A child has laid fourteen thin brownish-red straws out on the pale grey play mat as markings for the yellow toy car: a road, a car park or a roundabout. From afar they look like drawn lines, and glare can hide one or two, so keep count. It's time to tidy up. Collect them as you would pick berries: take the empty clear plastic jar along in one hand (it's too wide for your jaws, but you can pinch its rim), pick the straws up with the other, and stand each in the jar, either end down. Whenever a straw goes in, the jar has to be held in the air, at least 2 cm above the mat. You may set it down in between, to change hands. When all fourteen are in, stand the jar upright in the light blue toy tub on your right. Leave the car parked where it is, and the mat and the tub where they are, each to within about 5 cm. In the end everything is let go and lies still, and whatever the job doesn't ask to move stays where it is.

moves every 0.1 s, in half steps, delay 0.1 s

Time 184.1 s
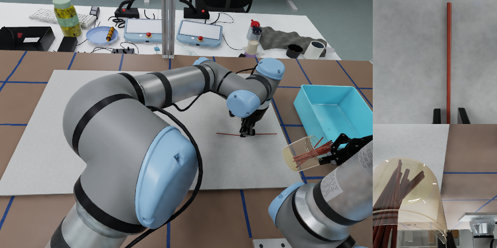C552 R610638330414550494506500400004 L571674379500600500507500600018

L500510500
L499506498
L499504498
hold
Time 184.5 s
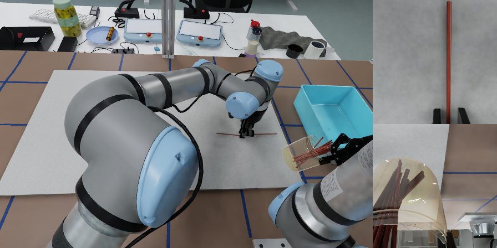C552 R610638330414550494506500400004 L571676379500600500507500600018

hold
hold
hold
hold
L500498500500498500482
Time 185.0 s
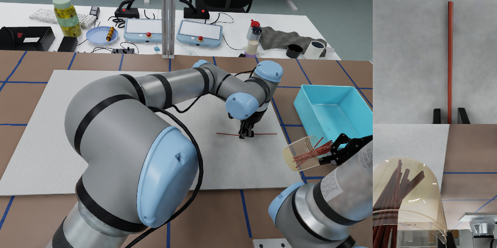C552 R610638330414550494506500400004 L571676379500600500507500600018

L500500500500500500482
L500500500500498500482
hold
L500500500500500500489
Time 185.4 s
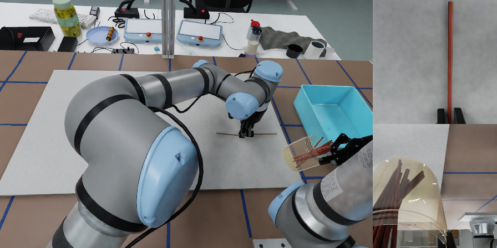C552 R610638330414550494506500400004 L571676379500600500506500600007

hold
L500490500
L500478500
L500478500
L501478502
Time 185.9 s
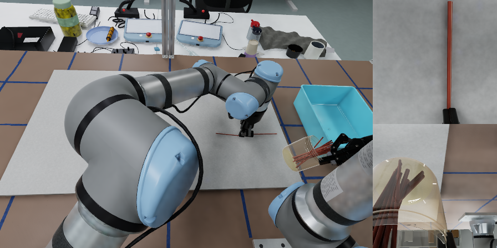C552 R610638330414550494506500400004 L570676378500600499506501600002

L503482503
L503488503
L503492501
L501494502
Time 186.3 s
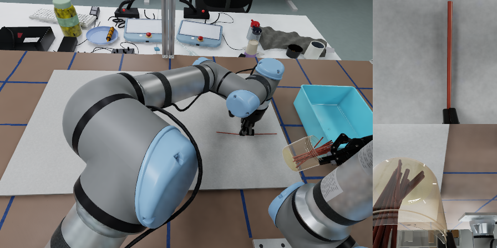C552 R610638330414550494506500400004 L571674378500600499506501600002

hold
hold
hold
hold
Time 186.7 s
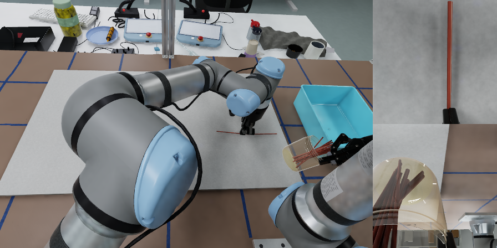C552 R610638330414550494506500400004 L571673379500600500507500600002

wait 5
L512494497500498496498
L548470491503494481498
L598430482506488461498
L656374465507486439499
L703314441507484415498
L670338446506488429498
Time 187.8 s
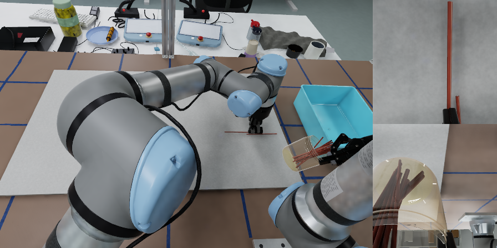C552 R610638330414550494506500400004 L581666377514599502502497600002

L685292423503492417498
L632340438501496439498
L647294410500500426498
L607338428499502444498
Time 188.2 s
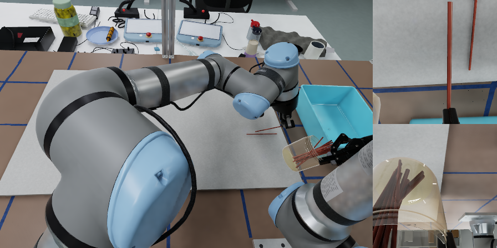C552 R610638330414550494506500400004 L600647371541591505497496600002

L618292398496506431498
L614260372495512424498
L589300390494512438498
L576290374494516438498
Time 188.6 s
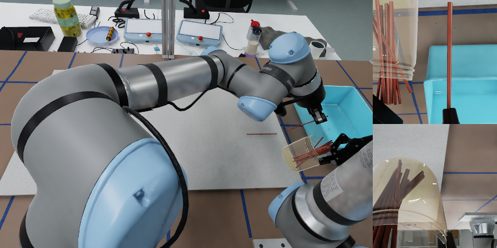C552 R610638330414550494506500400004 L615625361564576504497498600002

L556308378495518444498
L541340393496516454498
L526384420498512468498
L514428449499508481498
